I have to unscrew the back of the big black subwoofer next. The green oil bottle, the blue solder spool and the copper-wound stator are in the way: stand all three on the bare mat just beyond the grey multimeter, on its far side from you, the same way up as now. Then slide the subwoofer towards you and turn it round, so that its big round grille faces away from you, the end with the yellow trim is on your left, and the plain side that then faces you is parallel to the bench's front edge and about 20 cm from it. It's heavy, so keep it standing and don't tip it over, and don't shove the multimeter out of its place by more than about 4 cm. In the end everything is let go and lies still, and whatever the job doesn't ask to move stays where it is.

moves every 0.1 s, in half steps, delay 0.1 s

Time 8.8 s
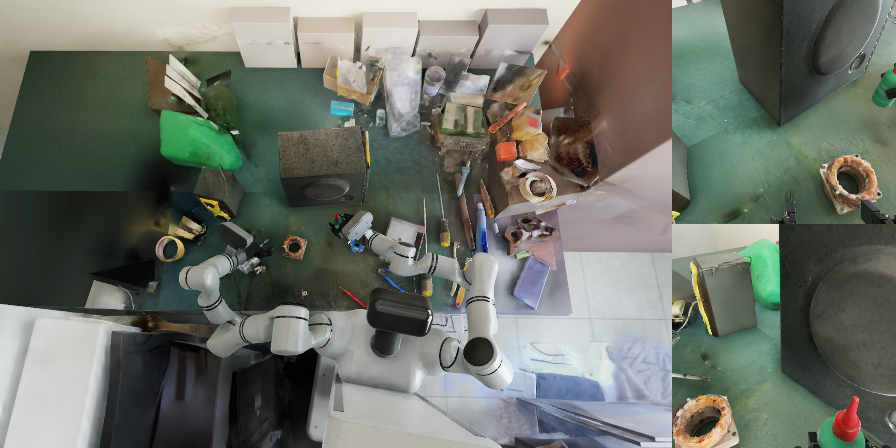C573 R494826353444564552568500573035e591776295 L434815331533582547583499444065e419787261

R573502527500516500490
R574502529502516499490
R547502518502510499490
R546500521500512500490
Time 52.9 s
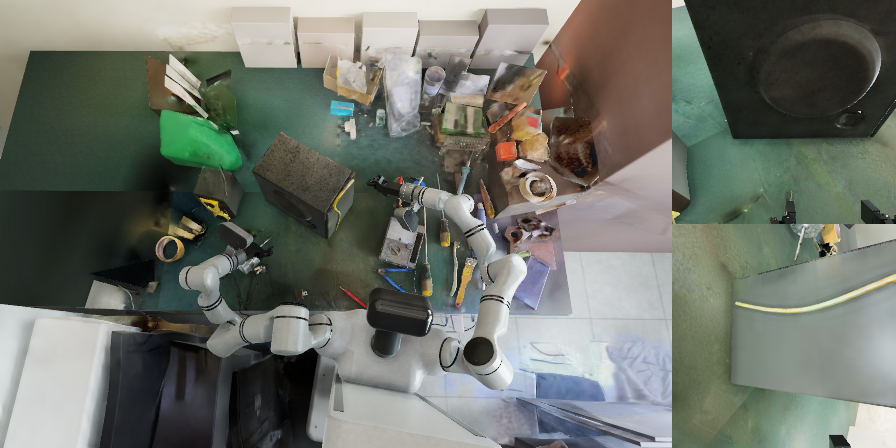C573 R520808380427553544456415528000e602767296 L434815331533582547583499444065e419787261

R506504508
R502502504
hold
hold
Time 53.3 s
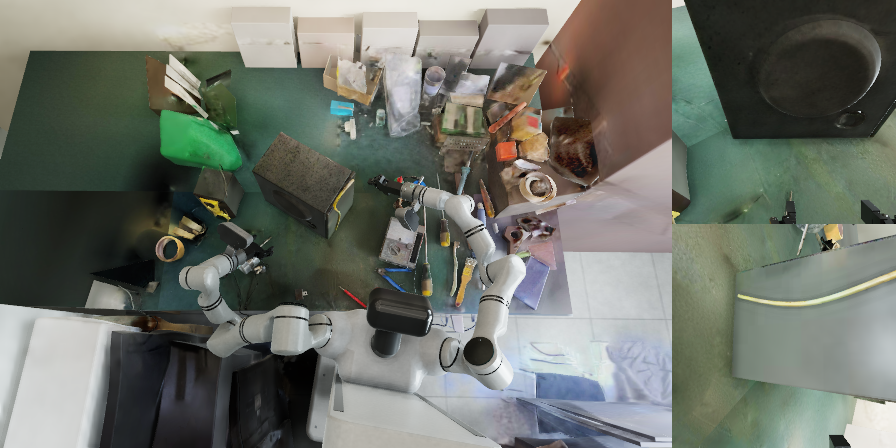C573 R521809381427552545455415526000e602768295 L434815331533582547583499444065e419787261

hold
R493506505 L498498505501502502460
R484512507 L498496510502502505460
R474514509 L497496514503502507460e486484484
R473514508 L497496514505502507466e484480479
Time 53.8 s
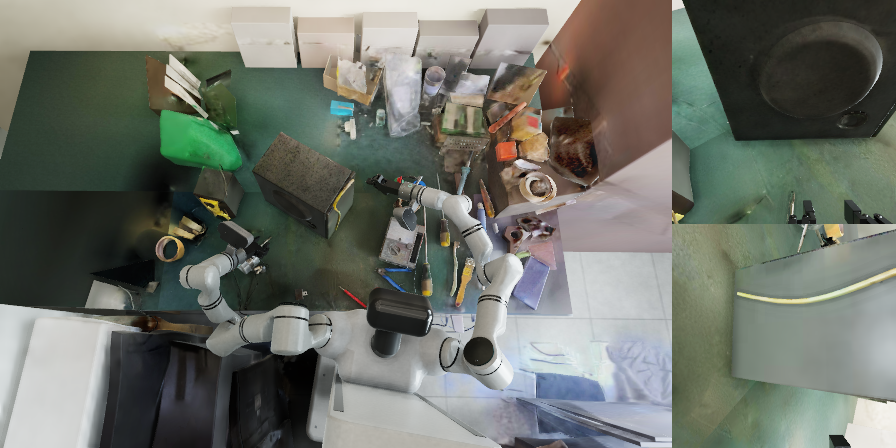C573 R519811382428552546456414527000e600769296 L434814332532582547582501443028e418786261

R473512508 L493496510502502505478
R473512508 L495496509502504505493
R470510507500502500500 L496496511502504505500
R470512507 L496498511502502505500
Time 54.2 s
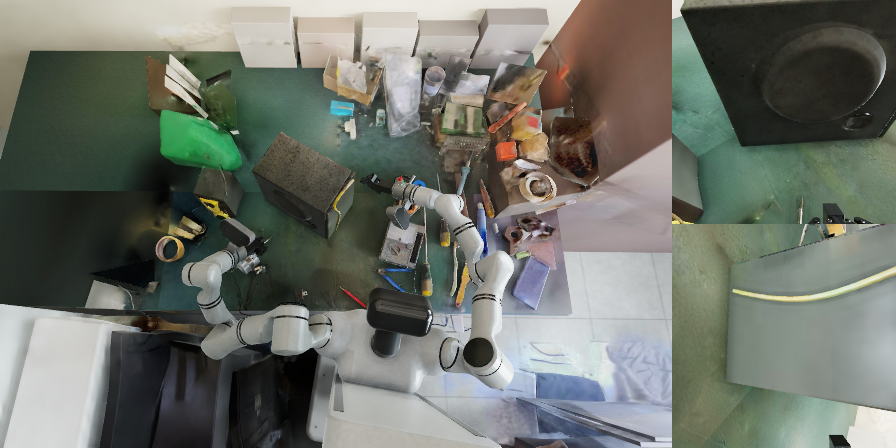C573 R514814384428552546456414527000e594769298 L433814334530582548581505441000e416783259

R472514506 L499498512504502505500e492490492
R482508504 L499498507e493488488
R479502503 L496496506502502505500
R476504506 L496496511503504507500
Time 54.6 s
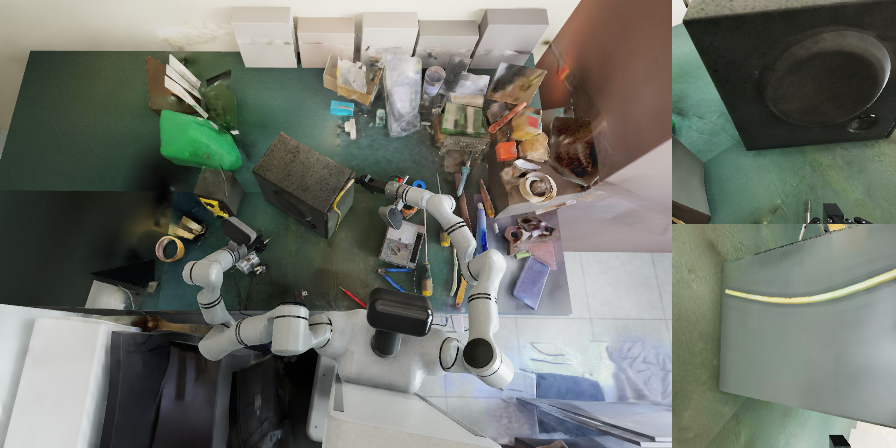C573 R510816385428552546456415527000e590769299 L433813336528582550580509441000e415782258

R467504504 L496494517503504507500
R474502500 L497496512502502505500
R485500496 L496494517506502508500
R493500494 L494494522507504510500
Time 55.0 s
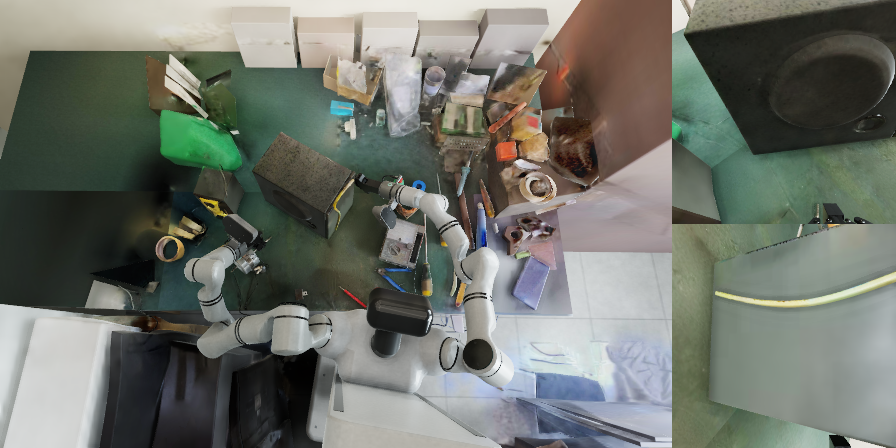C573 R505816386428552546456414527000e586769299 L432812338525582551578514439000e415781260

R496502491 L496492526507506512500
R499502492 L494490527507506512500
R497500488 L494490527507506512500
R494498487 L492492527506506513500
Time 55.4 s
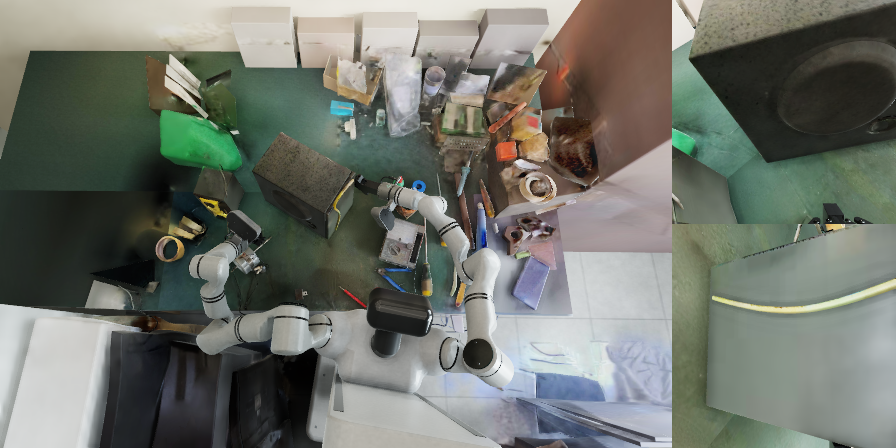C573 R504816385428552547456414527000e587770299 L431811343520582554575523438000e414781262

R491496484 L493492525506506515500
R486494484 L494490527508506514500
R485494480497494499500 L494490527507506512500
R485492476496492500500 L494490527507506512500
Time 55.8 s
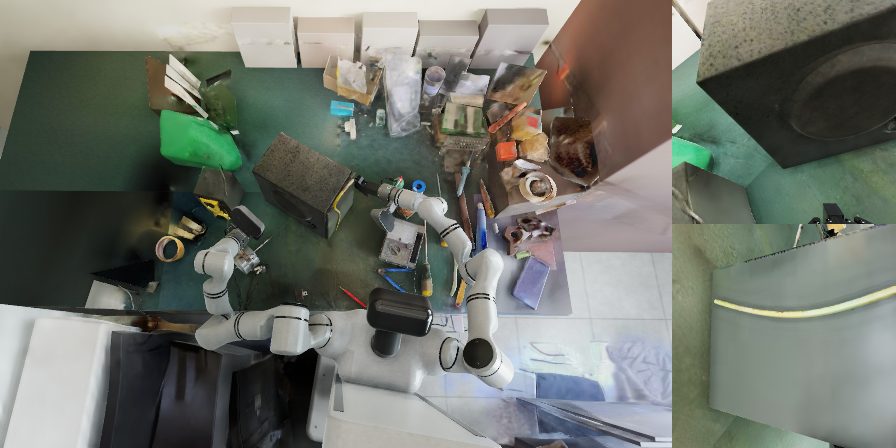C573 R505816383429552547456415528000e589770298 L429809348515581557570532436000e414780265

R484490470493490503500 L494490527507506512500
R482490464489490505500 L493490525507506512500
R483494462486490504500 L494490527507506512500
R483494462486490502500 L494492527507506512500
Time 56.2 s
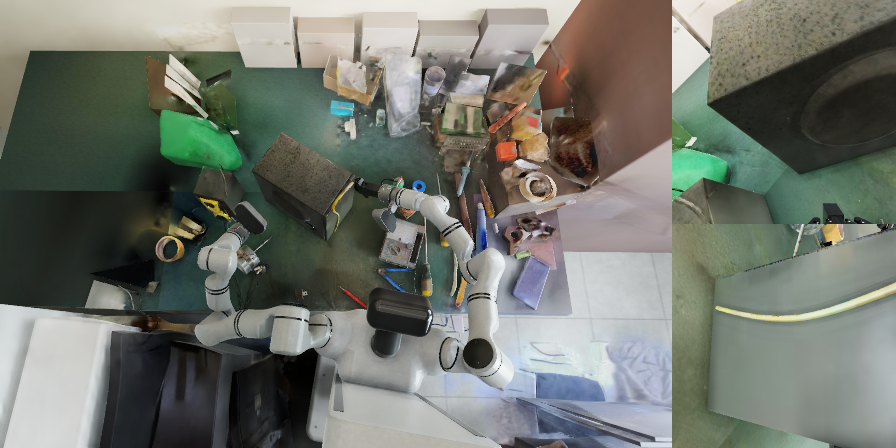C573 R504815380427553543456415530000e590768299 L428808353511579561564541435000e414780267

R482496460485492500500 L494490527508506514500
R482496458484492498500 L493490525506506515500
R481498456483492496500 L494490527506506513500
R481498456481492495500 L494490527507506512500
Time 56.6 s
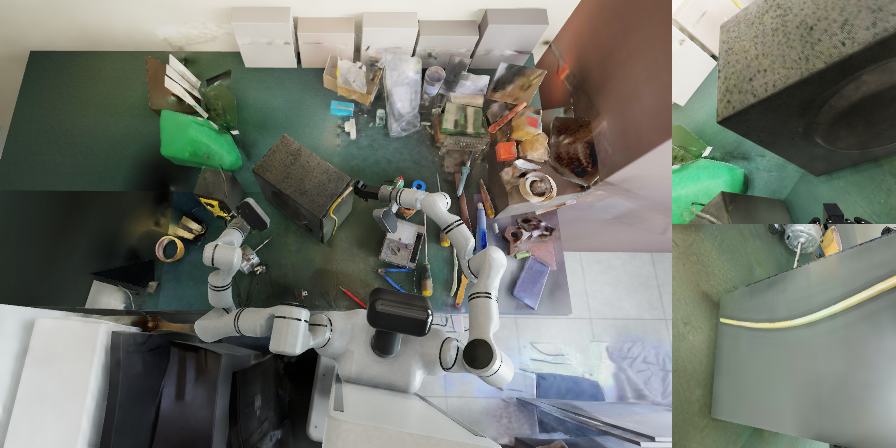C573 R503814376427558536455419537000e590766300 L426806358506577564557550435000e414780269

R481498456482494493500 L494490527507506512500
R477498453481496491500 L494492527507506512500
R476496451481496491500 L494490527507506512500
R475496454480496489500 L493492525507506512500
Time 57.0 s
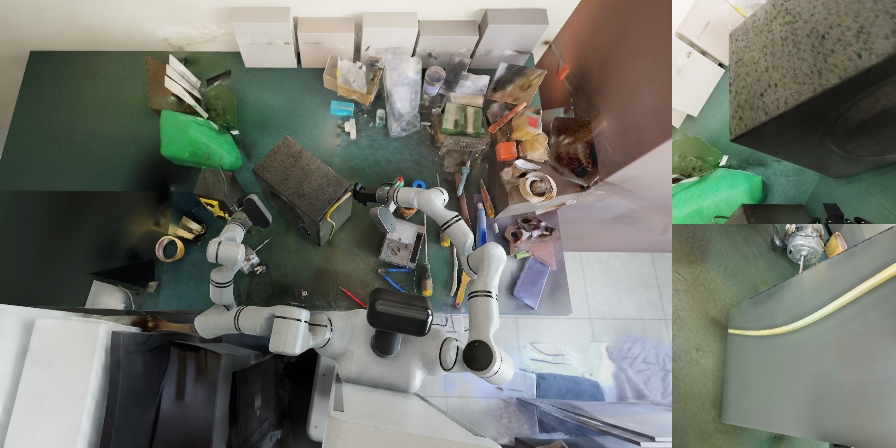C573 R503814371430565530451427547000e588761302 L425804364502574568550558435000e414779271

R476494456482498488500 L494492527507506512500
R474494457483500490500 L493492525507504512500
R474494455483502492500 L496492526507504512500
R474494457483502492500 L496492526507506512500
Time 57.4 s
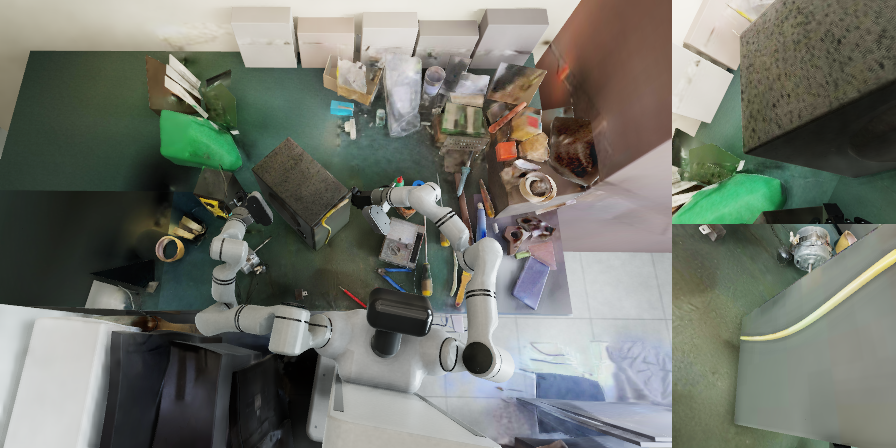C573 R501814366437574524448437557000e584755304 L423803369499570571542565437000e414780272

R474492455483502492500 L496490526507506510500
R473492457483504492500 L493492525507506510500
R473492459486504493500 L495488524507506512500
R473492457485504496500 L494486522508506514500
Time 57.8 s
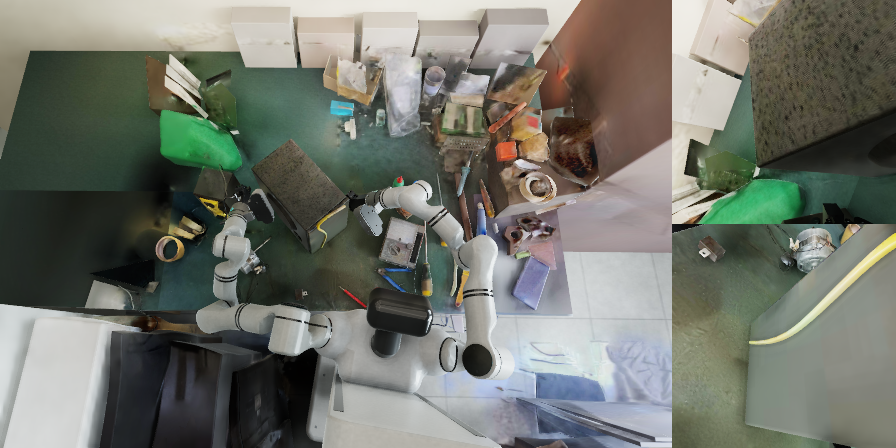C573 R500814361444581520447447567000e580750305 L422801374496566575533571438000e414780274

R471494458487504495500 L498480516504504509500
R468494457485504496500 L500476511
R468494457491504500500 L499472507
R465492456495504502500 L499472503
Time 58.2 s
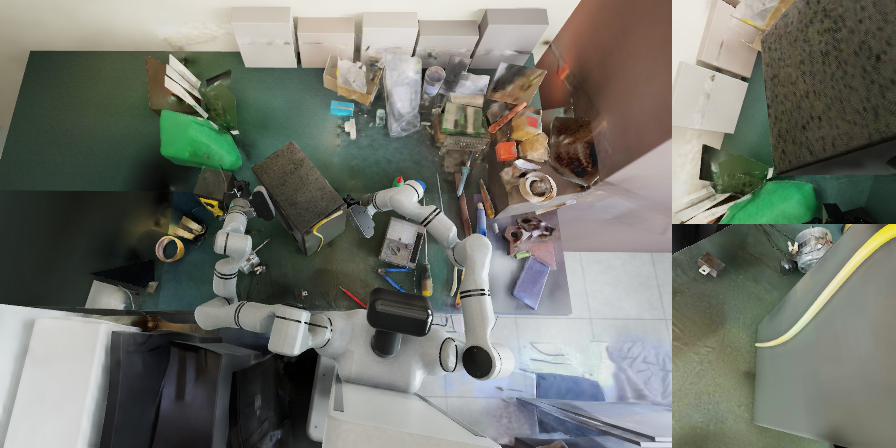C573 R498814356450585517450456574000e576747305 L422797376495564576528574439000e414778276

R467492460498504505500 L500482500
R473492468500506504500 L500492500
R471492465500506504500
R469490464498506505500
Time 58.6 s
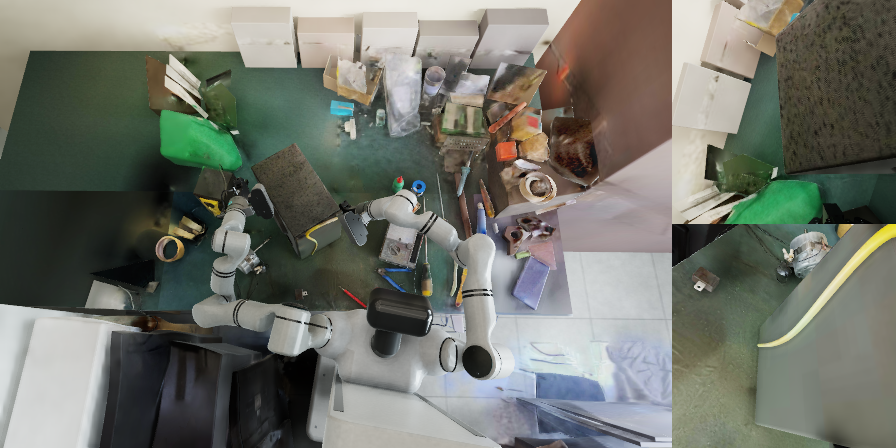C573 R495813351452585520455456578000e578746305 L422794376494564576528574439000e413776277

R469490465500506504500
R469490470500506504500
R468490468500502504500e491504500
R467490471500502504500e491506500
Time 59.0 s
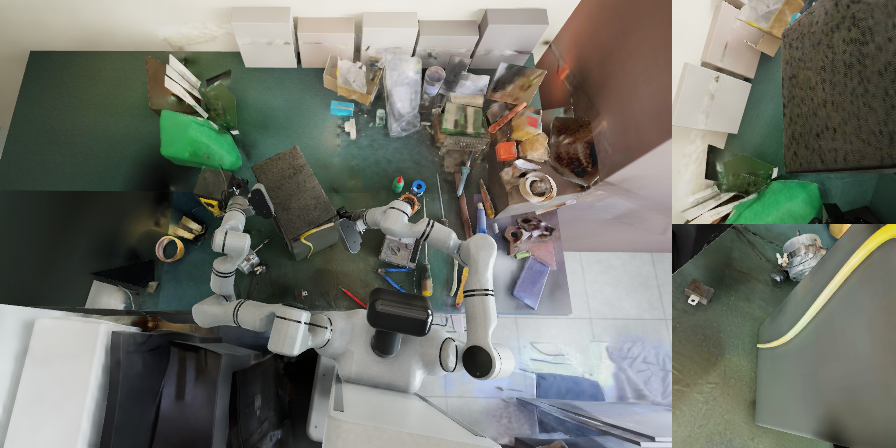C573 R493813347453585523460456581000e579745305 L422794376494564576528574439000e413776277

R482490479
R496488491
R505488498491494510500
R513490505486494513500
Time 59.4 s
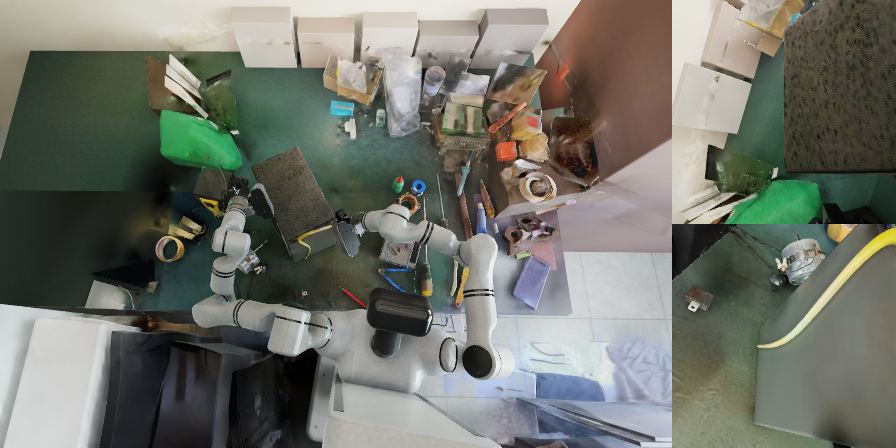C573 R492812345452585523461456581000e580746305 L422794376494564576528574439000e413776277

R521492513482496514500
R517498510488498507500
R508492509488498507500
R498482510486494508500
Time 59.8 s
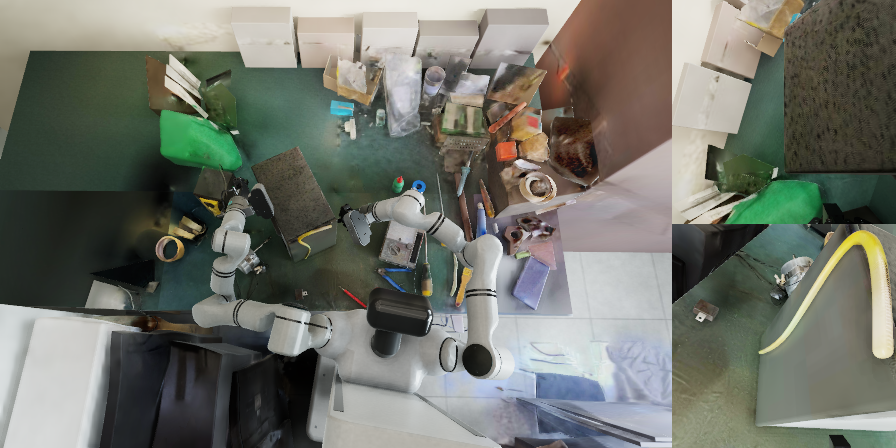C573 R495810347444582513461460583000e582748305 L422794376494564576528574439000e413776277

R500476509492498506500
R497476497
R499476498
R502478504
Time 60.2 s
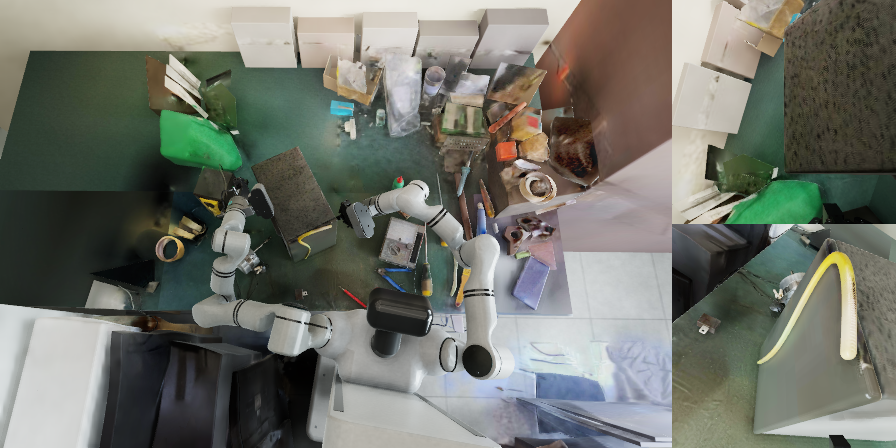C573 R495806348441581508460463584000e580747305 L422794376494564576528574439000e413776277

R501480502
R501482502
R501482502
R501484502
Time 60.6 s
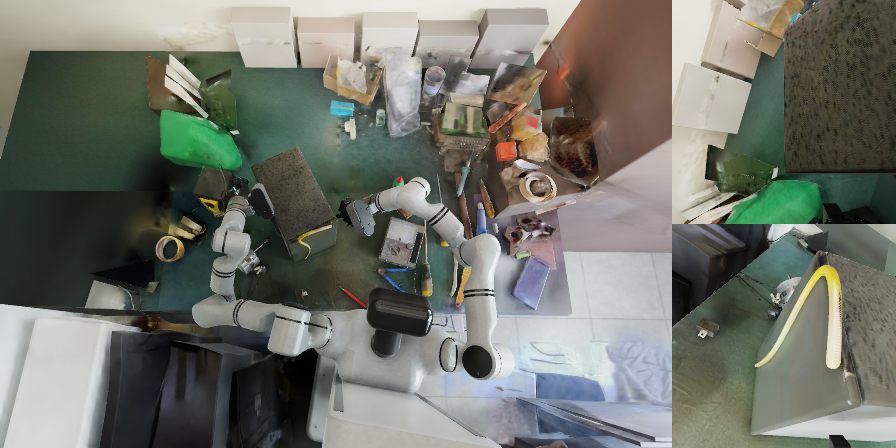C573 R495802349441581508461463584000e579745305 L422794376494564576528574439000e413776277

R501488502
R503490501
R503488501
R500488500
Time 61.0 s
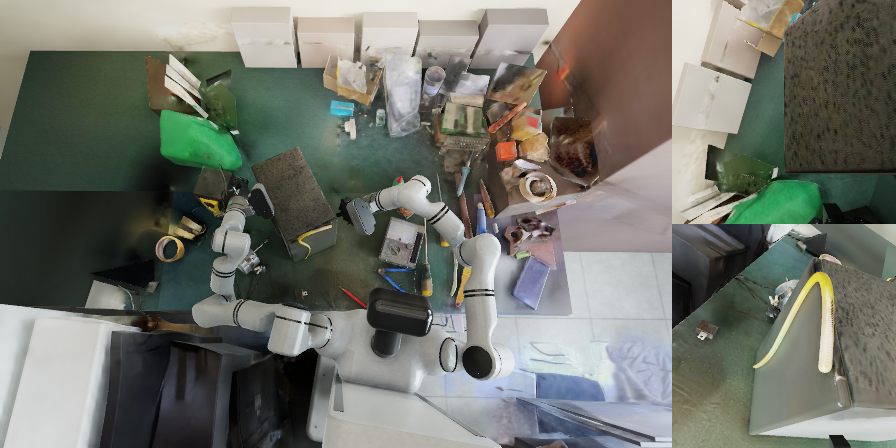C573 R495800349441581508461463584000e579743305 L422794376494564576528574439000e413776277

R500490500
R502492499
R503492501
R501490502
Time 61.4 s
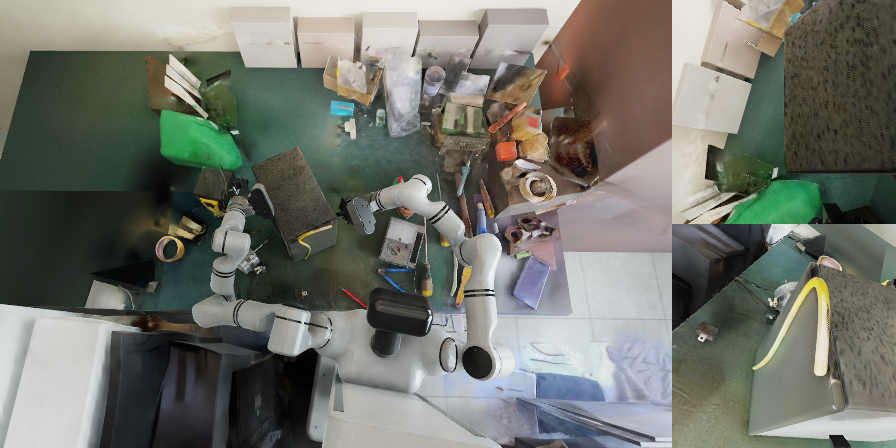C573 R495798349441581508461463584000e579742305 L422794376494564576528574439000e413776277

R500490500
R500492500
R500492500
R500492500
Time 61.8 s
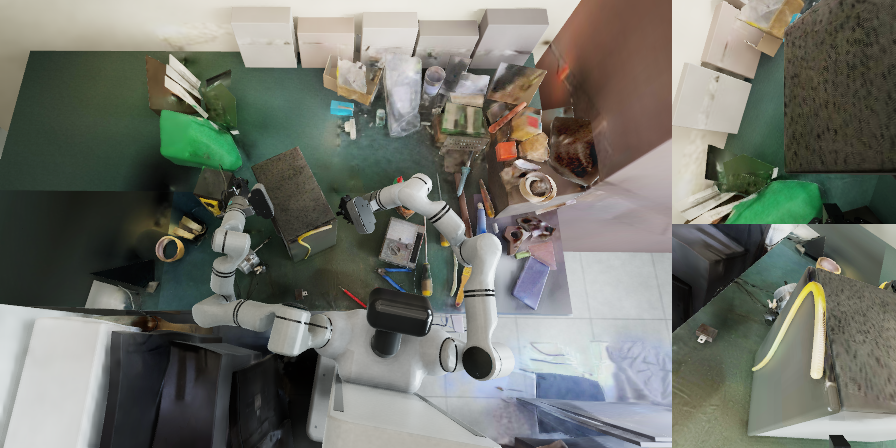C573 R495797349441581508461463584000e578741305 L422794376494564576528574439000e413776277

R503492501
R503492501
R501492502
R500492500
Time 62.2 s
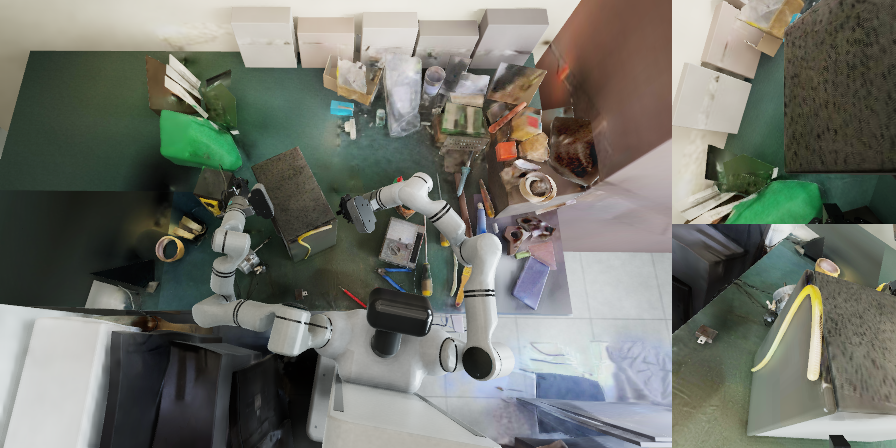C573 R495796349441581508461463584000e578741305 L422794376494564576528574439000e413776277

R502494499
hold
hold
hold
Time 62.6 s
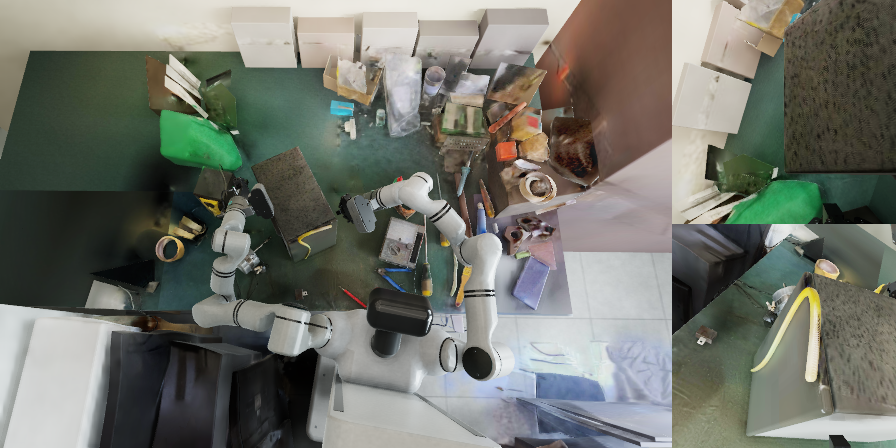C573 R495795349441581508461463584000e578740305 L422794376494564576528574439000e413776277

hold
R491500504 L504500505
R482500508502498499500 L509500511
R485500505 L512502512500498500500
R493500499 L512502512
R495502498 L513502510
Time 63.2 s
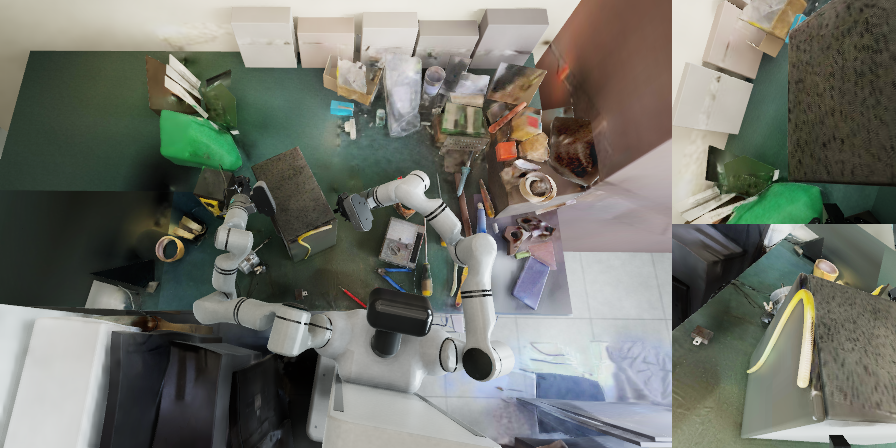C573 R493794350442581509460462583000e575739305 L423794378494564576529574440000e414776279

R491502495 L512502508
R489502494 L511502506
R489502496 L513500505
R489500496 L513500505
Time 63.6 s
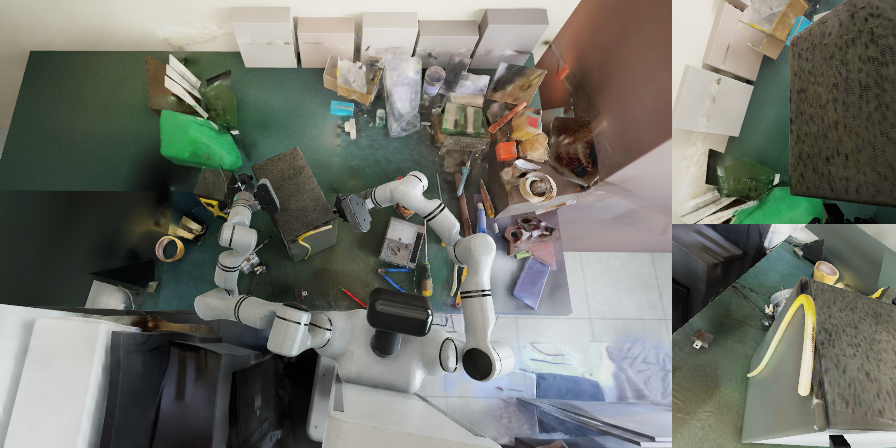C573 R491794349441581508460462584000e574739305 L426794380494564576530574440000e414776282

R489498496 L513500505
R487494495 L513500505
R483492492 L514498507
R484494489496500502500 L517498508
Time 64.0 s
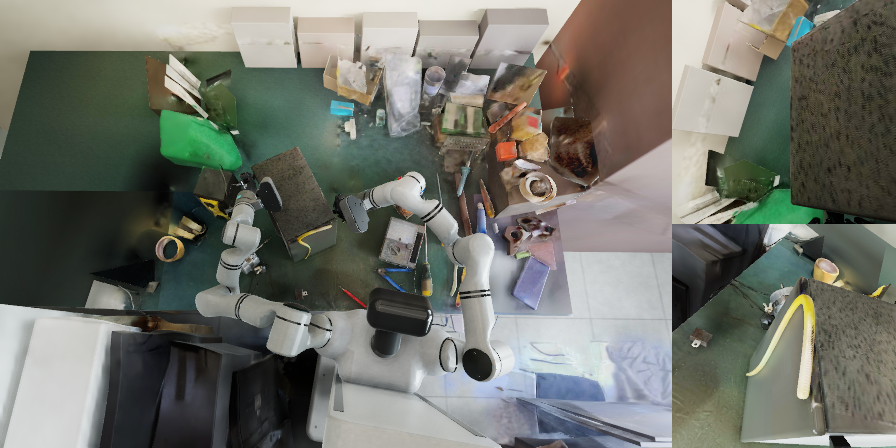C573 R491794349443582509460463584000e573739304 L427794381493564576530574440000e415776283

R484494488495502504500 L520498511502508499500
R485494485493504505500 L524498516502512499500
R486494484493504505500 L530496519501514497500
R486494482493506503500 L538494523503516497500
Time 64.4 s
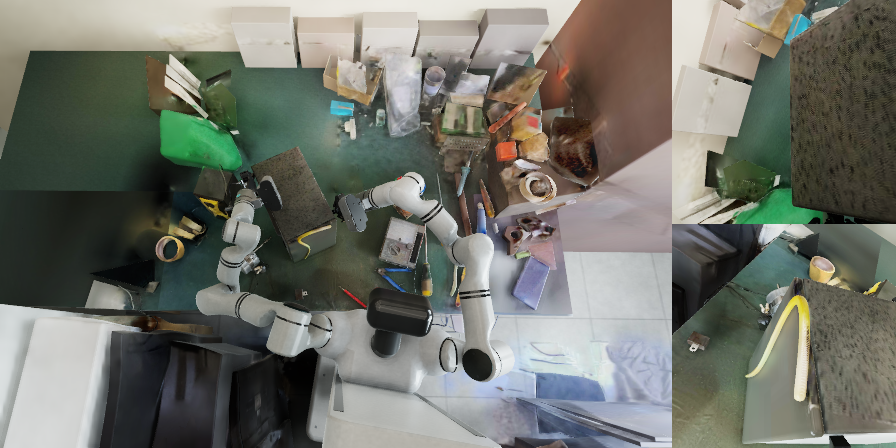C573 R491794349443582509463465586000e573739304 L426794382493565575528574439000e415775284

R487496481493506503500 L544494525503518497500
R487496481493506505500 L545494524503520497500
R489496485492508506500 L546494521502520495500
R488496488491508504500 L546494521502518495500
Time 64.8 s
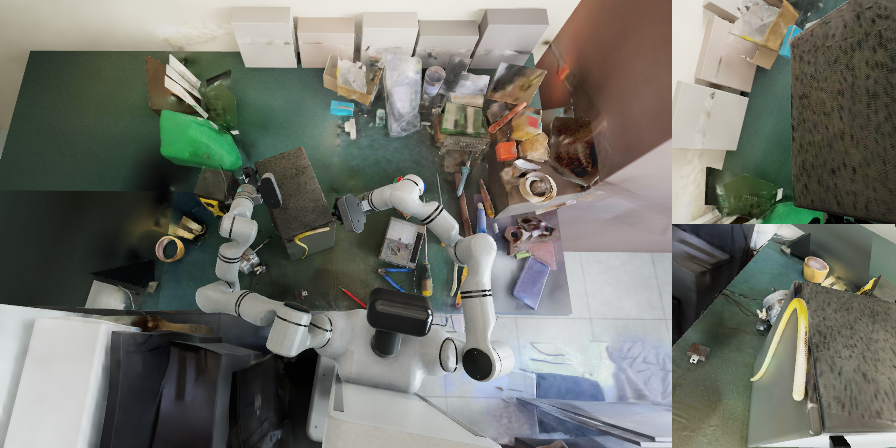C573 R490794347443582509469469590000e574739305 L429794385499565576522574437000e415774286

R488496488491508504500 L548494520502518495500
R490496487493508503500 L548494520503518497500
R490496487493508503500 L547494518503518497500
R490496487493508503500 L550494520502520495500
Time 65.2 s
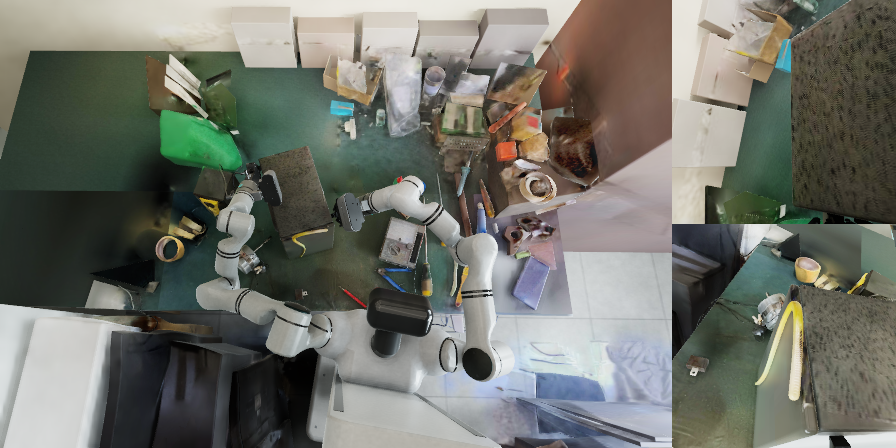C573 R490794346443582509477474594000e575739305 L432794389504565576518574435000e416774288

R490496487493508503500 L548496516502518495500
R491496489493510503500 L546496515502518495500
R491496489491510504500 L550496515502518495500
R492496491493508505500 L548496514500518496500
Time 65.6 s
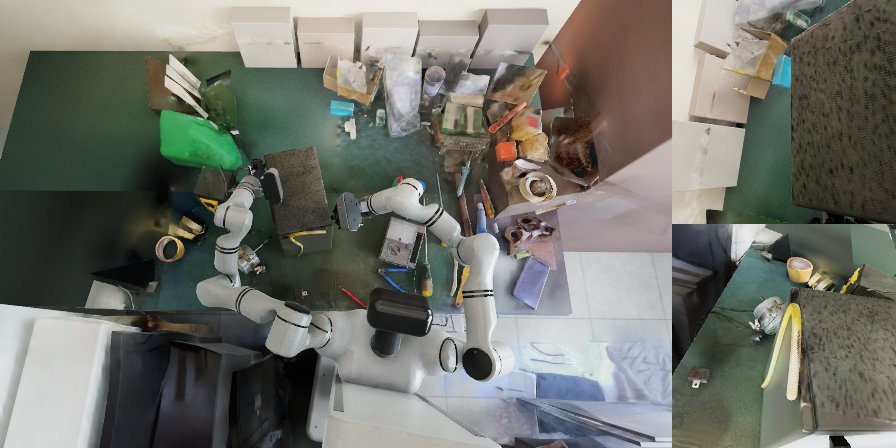C573 R490794344443582509484479596000e576739305 L436794392511565575512574434000e416773290

R491496489493508505500 L552496514502520495500
R491496489493510503500 L549496513502518495500
R492496491491510504500 L547496512500516496500
R492496491493510503500 L551496511500518496500
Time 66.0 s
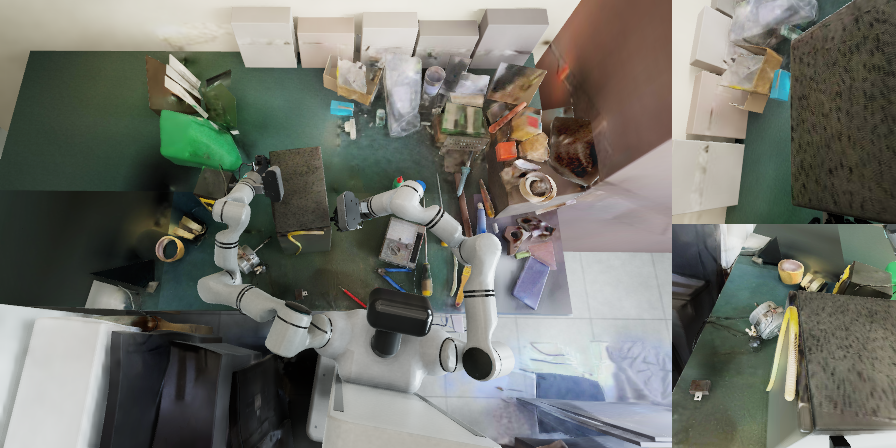C573 R490794343443582508492484598000e577739305 L440794394517565574507574433000e417772292

R492496491493510503500 L552496510500518496500
R490496493493510503500 L548498510500518496500
R490498493493510503500 L550496509500518496500
R490498491493510503500 L549496507500518496500
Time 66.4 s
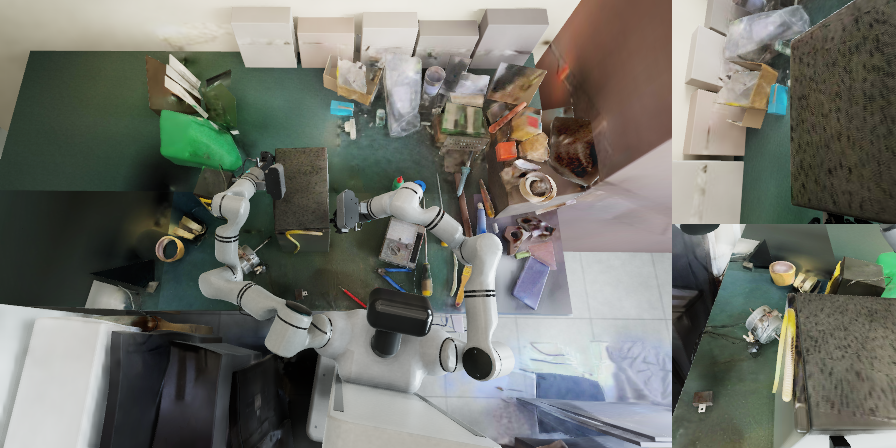C573 R489794341443582508500490599000e578739305 L444794397523565572501574433000e418771295

R490496491493510503500 L551496506500518496500
R490496493493510503500 L548498505500516496500
R490496493493508505500 L547498503500516496500
R490496493495504504500 L544498500500514496500
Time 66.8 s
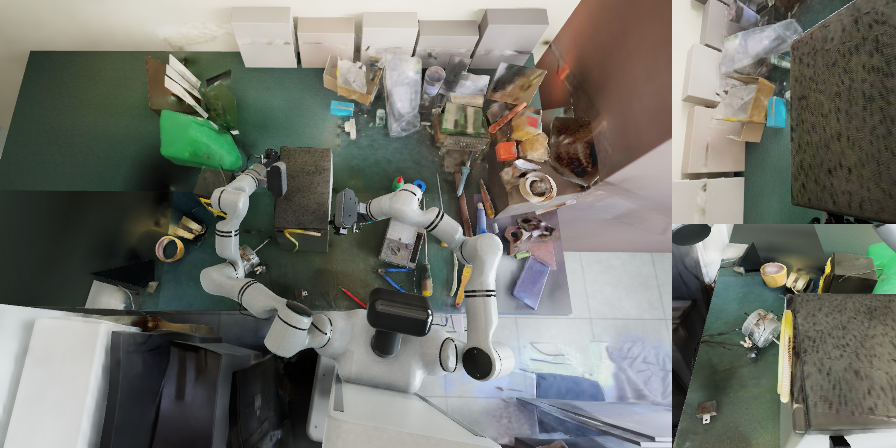C573 R489794340443582508508496600000e578739305 L448793399529565570496574433000e419769297

R491496495497506503500 L543498499500514496500
R491496495495508502500 L541498499500514496500
R491496495495506504500 L543498499498512495500
R490496498 L538498497498510495500
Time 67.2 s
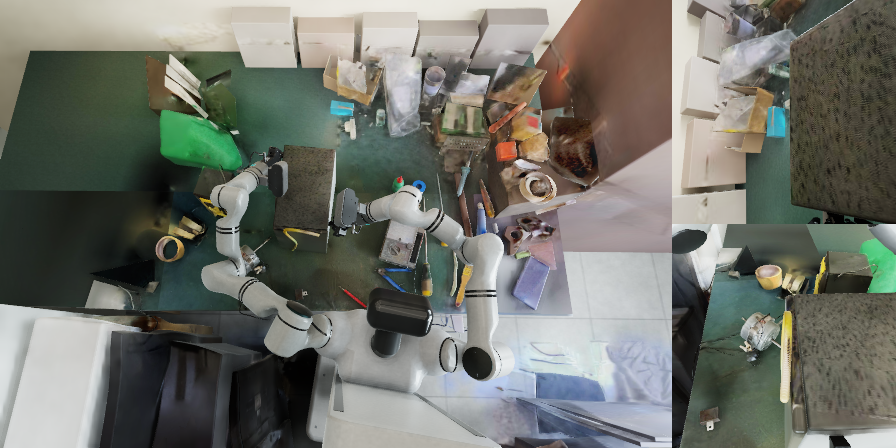C573 R489794339443582508513499599000e579739305 L451793400533565569493575434000e420769299

R490496498499502503500 L535498495498512496500
R490496498496504502500 L533500496498512496500
R490496498496504502500 L536500497500510496500
R489496496497504503500 L540498496500510496500
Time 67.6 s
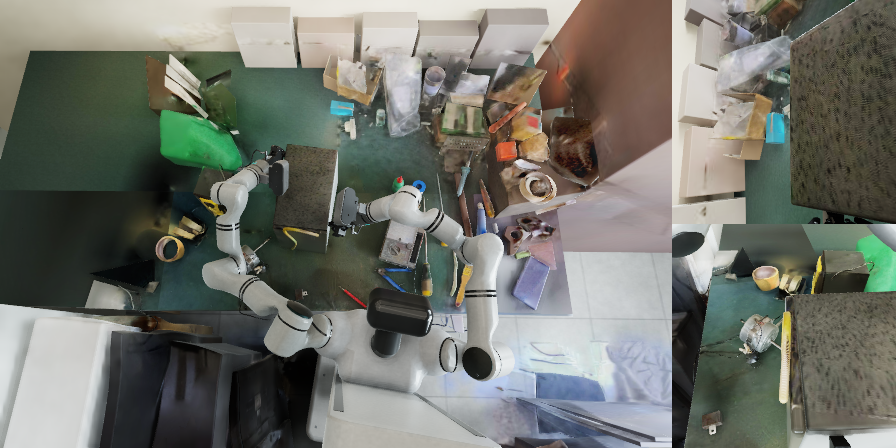C573 R488794339443582508516502599000e579739305 L453793400535565568491574434000e421768301

R491496495 L537498495498510496500
R492496497499502503500 L537500495498510496500
R491496500499504503500 L533500494498510496500
R491496500499504503500 L533500494498510496500
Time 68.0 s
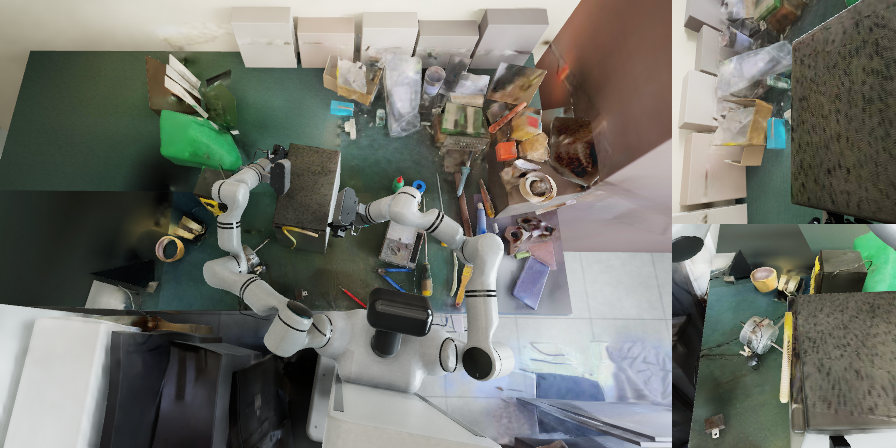C573 R488794338443582508518503598000e579738305 L455793401537565567489574434000e421768301

R491496500499502503500 L534500494498510496500
R492496497499502503500 L534500494500510496500
R492496497497504503500 L534500492498510496500
R492496497 L534502492498510496500
